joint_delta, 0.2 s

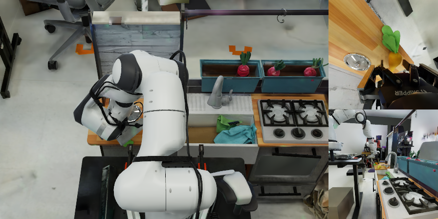R joints 4 62 25 -116 39 197 -76, 515 257 20, 23 26 -94, -76 65 0, 68. Camera -485 -23 1508, 60 3 -80, 5 -100 0

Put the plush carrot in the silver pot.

R500500500500500500500460
